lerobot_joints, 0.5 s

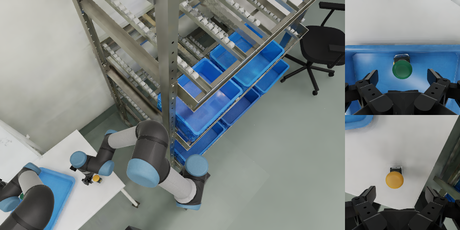R joints -150 -64 113 -138 -90 10, 405 135 122, -1 0 -100, 33 -94 -1, 85. L joints -170 -52 94 -132 -90 -18, 620 497 104, 0 0 -100, 48 -88 0, 85. Camera -139 68 1476, 32 -34 -88, -72 -69 0
{"right_j1.pos": -150.2, "right_j2.pos": -64.4, "right_j3.pos": 112.8, "right_j4.pos": -138.2, "right_j5.pos": -89.9, "right_j6.pos": 10.1, "right_grip.pos": 100, "left_j1.pos": -169.9, "left_j2.pos": -51.8, "left_j3.pos": 93.7, "left_j4.pos": -131.8, "left_j5.pos": -90.2, "left_j6.pos": -18.2, "left_grip.pos": 100}

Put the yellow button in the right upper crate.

{"right_j1.pos": -149.1, "right_j2.pos": -61.5, "right_j3.pos": 112.0, "right_j4.pos": -140.3, "right_j5.pos": -89.8, "right_j6.pos": 9.6, "right_grip.pos": 98, "left_j1.pos": -169.9, "left_j2.pos": -51.8, "left_j3.pos": 93.7, "left_j4.pos": -131.8, "left_j5.pos": -90.2, "left_j6.pos": -18.2, "left_grip.pos": 99}
